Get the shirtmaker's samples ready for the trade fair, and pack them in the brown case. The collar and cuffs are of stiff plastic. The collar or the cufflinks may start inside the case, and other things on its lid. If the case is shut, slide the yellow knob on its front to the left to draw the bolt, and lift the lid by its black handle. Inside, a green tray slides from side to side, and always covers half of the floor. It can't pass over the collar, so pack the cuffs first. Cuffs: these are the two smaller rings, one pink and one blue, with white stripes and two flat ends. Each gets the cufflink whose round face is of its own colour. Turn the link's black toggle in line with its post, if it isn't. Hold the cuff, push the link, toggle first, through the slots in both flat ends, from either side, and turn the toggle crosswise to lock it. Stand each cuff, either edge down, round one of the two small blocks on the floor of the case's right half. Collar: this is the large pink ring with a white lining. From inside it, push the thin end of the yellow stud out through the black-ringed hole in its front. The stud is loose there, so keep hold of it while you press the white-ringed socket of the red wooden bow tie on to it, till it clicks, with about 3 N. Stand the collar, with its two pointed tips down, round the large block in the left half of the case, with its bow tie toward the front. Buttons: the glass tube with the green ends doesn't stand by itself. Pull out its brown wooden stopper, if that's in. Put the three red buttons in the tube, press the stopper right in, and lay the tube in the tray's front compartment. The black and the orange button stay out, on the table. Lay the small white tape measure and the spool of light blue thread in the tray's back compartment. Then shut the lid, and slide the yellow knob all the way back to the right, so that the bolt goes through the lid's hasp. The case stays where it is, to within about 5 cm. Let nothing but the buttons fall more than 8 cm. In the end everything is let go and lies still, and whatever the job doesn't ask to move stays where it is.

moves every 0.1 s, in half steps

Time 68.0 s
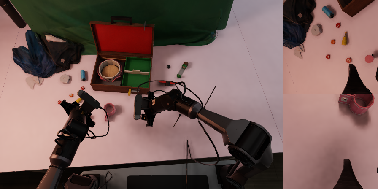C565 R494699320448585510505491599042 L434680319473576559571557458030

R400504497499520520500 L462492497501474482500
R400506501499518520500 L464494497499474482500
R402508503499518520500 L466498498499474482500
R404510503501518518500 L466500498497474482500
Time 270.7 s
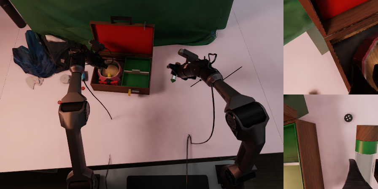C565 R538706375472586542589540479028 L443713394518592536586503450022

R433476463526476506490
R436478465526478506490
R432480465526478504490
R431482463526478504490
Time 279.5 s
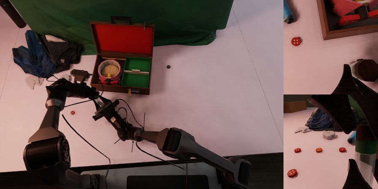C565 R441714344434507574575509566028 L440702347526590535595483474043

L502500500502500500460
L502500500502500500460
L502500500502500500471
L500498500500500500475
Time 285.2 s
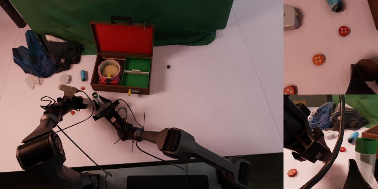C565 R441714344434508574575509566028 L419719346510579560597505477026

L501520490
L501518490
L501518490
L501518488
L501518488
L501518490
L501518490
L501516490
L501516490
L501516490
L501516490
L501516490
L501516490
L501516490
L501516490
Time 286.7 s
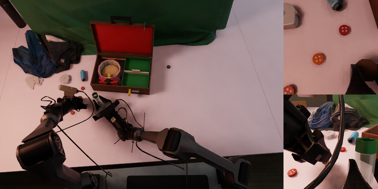C565 R441714344434508574575509566028 L419720346510580560597505478026

L501514490
L500510494
L500504498
hold
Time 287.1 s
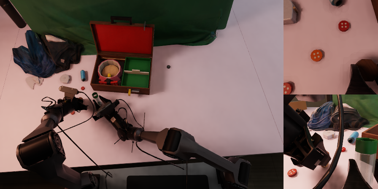C565 R441714344434508574575509566028 L419721345510580559597505478026

hold
L500502498500500500514
L500502498500500502513
L500502500500500502507
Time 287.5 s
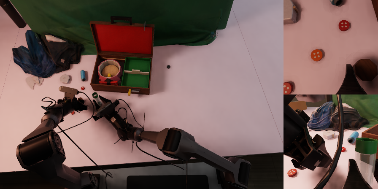C565 R441714344434508574575509566028 L419721345509580559597505478037

hold
hold
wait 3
L499490492
L499480484
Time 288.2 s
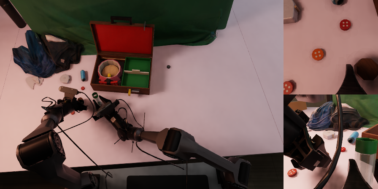C565 R441714344434508574575509566028 L418721344508580559598506478037

L489470463494504500500
L480462448490506499500
L485472457490506499500
L481484458486508499500
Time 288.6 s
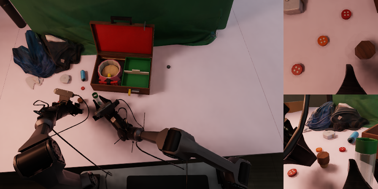C565 R441714344434508574575509566028 L415717338509583554597505476037

L479490460484510499500
L475490462484510499500
L474490470486510501500
L478488476490508501500
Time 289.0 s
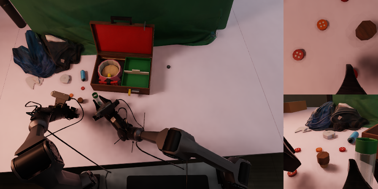C565 R441714344434508574575509566028 L412718331513588546595502470037

L485490487494506502500
L487490489494504502500
L489490489496504502500
L487492487494504502500
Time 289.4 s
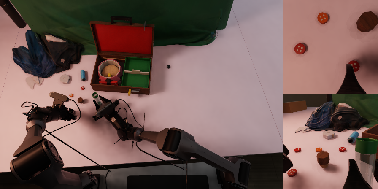C565 R441714344434508574575509566028 L410717329514590542595501468037

L485492487494504502500
L485492487494504502500
L487492489
L490494495
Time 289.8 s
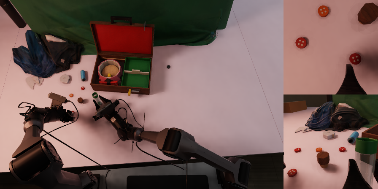C565 R441714344434508574575509566028 L409717327514591539594500466037

L494492500
L494492502
L496492502
L496492502
L496494502
L496494502
L496494502
L496494502
L496492502
L496494500
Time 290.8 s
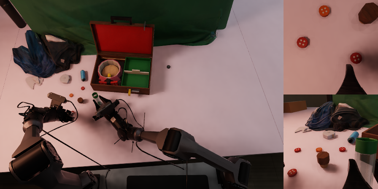C565 R441714344434508574575509566028 L408717327514591539594501466037

L498496500
hold
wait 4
L500512504
L501526510
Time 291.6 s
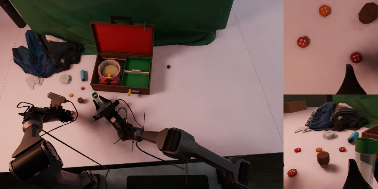C565 R441714344434508574575509566028 L408717327514591539594500466037

L501536512498498500500
L501538514
L505534512
L505528512
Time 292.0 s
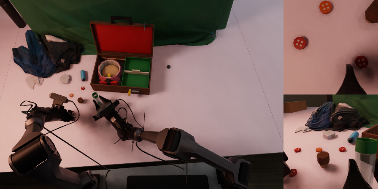C565 R441714344434508574575509566028 L408722329514591538594499467037

L505524508
L506524506
L506524506
L508524507
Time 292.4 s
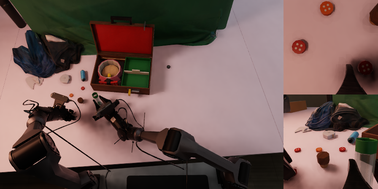C565 R441714344434508574575509566028 L408725330514591538594499467037

L508522505
L506516502
L506512500
L506510498
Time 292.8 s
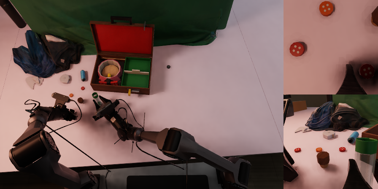C565 R441714344434508574575509566028 L409726331514591538594499467037

L504510498
L504510496
L504510496
L504510496
L504510496
L504510496
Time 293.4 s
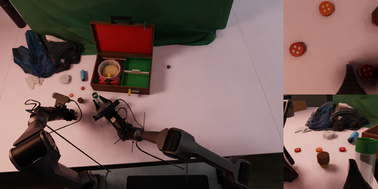C565 R441714344434508574575509566028 L409726331514591538594500467037

L504508498
L504504498
hold
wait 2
L502506500
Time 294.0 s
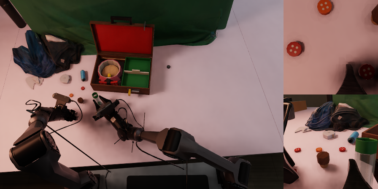C565 R441714344434508574575509566028 L409727331514591538594499467037

L504510500
L504508498
L502508498
L502508496
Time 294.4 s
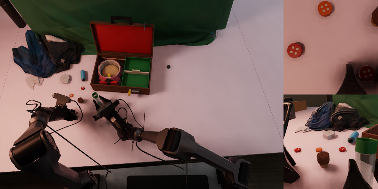C565 R441714344434508574575509566028 L409727331514591539595500467037

L502508496
L502508496
L502508496
L502508496
L502508496
L502508496
L502508496498502500494
L502508496498502500494
L502508496498500500488
L500508496498500500488
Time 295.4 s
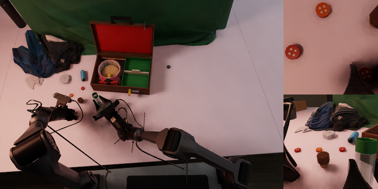C565 R441714344434508574575509566028 L410727331514591539594500467025

L498508494498500500488
L494508494498500500488
L494508494498500502489
L494508494498500502490
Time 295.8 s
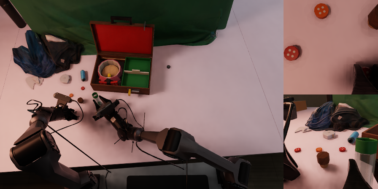C565 R441714344434508574575509566028 L410727331515591539594499466018

L494508494498498500494
L494508494498498500494
L494508494498500502494
L494508494498500502504
L496492494
L496478494
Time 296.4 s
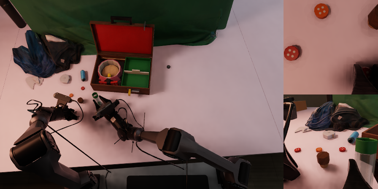C565 R441714344434508574575509566028 L410727331514591539594500466018

L512444503
L527412512500498500500
L552388530
L565380539504496498500
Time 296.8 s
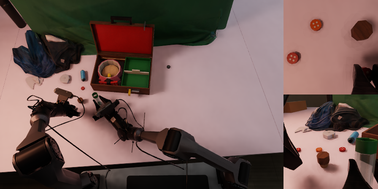C565 R441714344434508574575509566028 L416716333514592538594500466018

L581386544
L587394546
L583418544502494500500
L569440537502494500500
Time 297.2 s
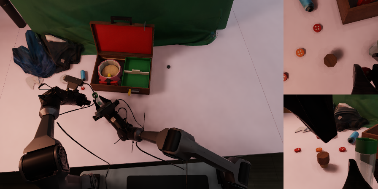C565 R441714344434508574575509566028 L430703341514592538594499467018

L554454530502494500500
L542462525504494500500
L532476522
L525488520
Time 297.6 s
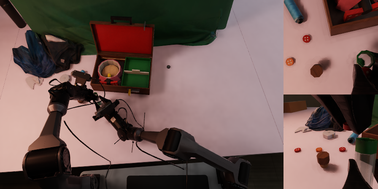C565 R441714344434508574575509566028 L439700344514592537595498469018

L517492519
L511492521504496502500
L509490521506496502500
L503488518506498502500
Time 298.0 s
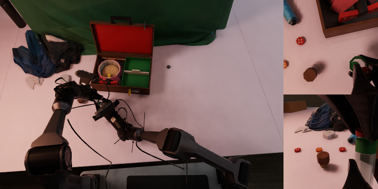C565 R441714344434508574575509566028 L442702345514592537595498469018

L497492518506498502500
L493496514506498500500
L493500514506498500500
L495496512506498502500
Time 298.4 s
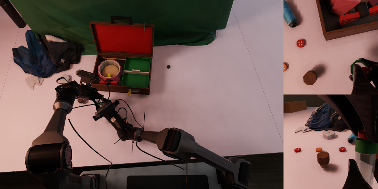C565 R441714344434508574575509566028 L442703346513592538595499469018

L495496508
L496494506
L496492506
L496492504
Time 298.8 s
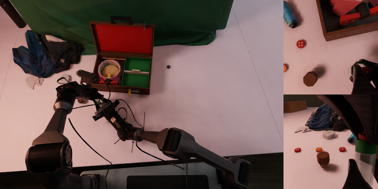C565 R441714344434508574575509566028 L442703346513591538595499469018

L496492504
L494492504
L494490506
L494490506
L496490506
L494490506
L494490506
L496490506
L494490506
L494490506
L494490506
L496490506
L496490506
L496490506
L496490506
L496490506
L496492506
L498492504
L498492504
L498492504
L498492504
L500490506
L502490506500500500500
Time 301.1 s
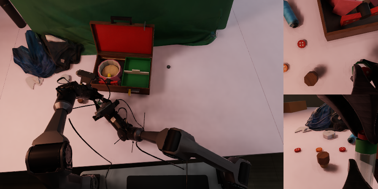C565 R441714344434508574575509566028 L442703346512591539595500470018

L502492504
L502494500
L504500496
L504502496
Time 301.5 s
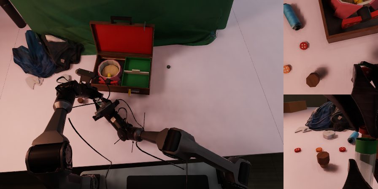C565 R441714344434508574575509566028 L441702347512591539595500470018

L502502496
L502502496
L502502496
L502502496
L502502496
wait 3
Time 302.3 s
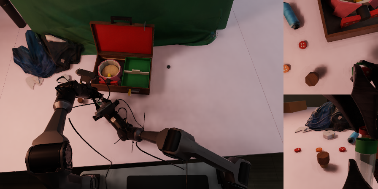C565 R441714344434508574575509566028 L442702347512591539595500470018

hold
L502500500500500500515
L502500500500500500516
L500500500500500500510
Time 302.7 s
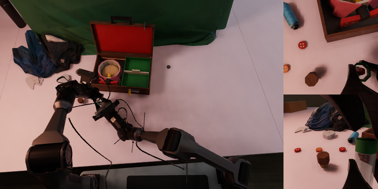C565 R441714344434508574575509566028 L442702347512591538595500470032

hold
hold
hold
hold
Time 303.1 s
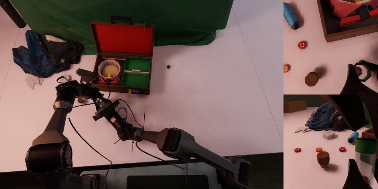C565 R441714344434508574575509566028 L442702347512591538595500470032

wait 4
L498488502
L496474502
L471472516500496500500
L446474530500492500500
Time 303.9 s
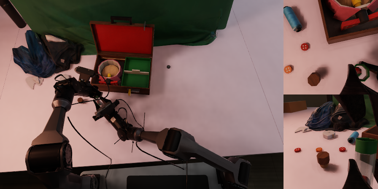C565 R441714344434508574575509566028 L440698349512591539595500470032

L448482526500494500500
L446508526500494500500
L444530528500494500500
L439542536500494500500
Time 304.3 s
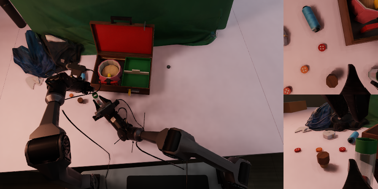C565 R441714344434508574575509566028 L431700353510592538597500474032

L456528529502494500500
L460532529504494500500
L464536527506494498500
L464540527506496498500
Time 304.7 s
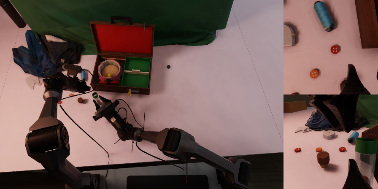C565 R441714344434508574575509566028 L424707357510592537597499477032

L466536526506496500500
L472528522504496500500
L479522518
L483516517
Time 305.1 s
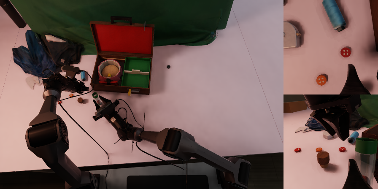C565 R441714344434508574575509566028 L420713359509592537598499478032

L485514513
L487510513506498500500
L487510513506498500500
L487510511
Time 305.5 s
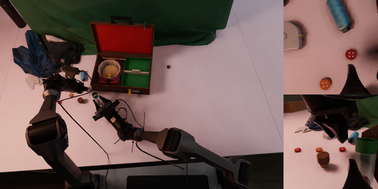C565 R441714344434508574575509566028 L418715360509592538598499478032

L487512509
L491506509
L493502508
L495498508
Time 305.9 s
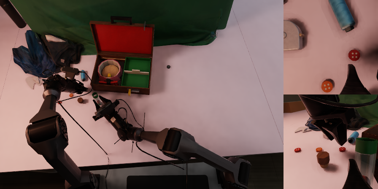C565 R441714344434508574575509566028 L418717361509592538598499479032

L495496508
L496496506
L496496506
L496496506
L496496506
L496496506
L496496506
L496496506
L496496506
L498496506
L498498504
hold
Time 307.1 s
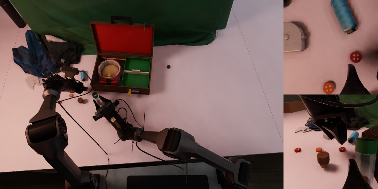C565 R441714344434508574575509566028 L417717361509591540598499479032

hold
L500514506500498500506
L499528510500496500506
L501536514
L503534514
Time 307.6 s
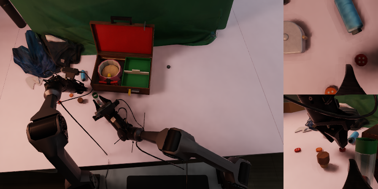C565 R441714344434508574575509566028 L416721363508591540598500481038

L505528512
L507522511
L507516511
L507514511
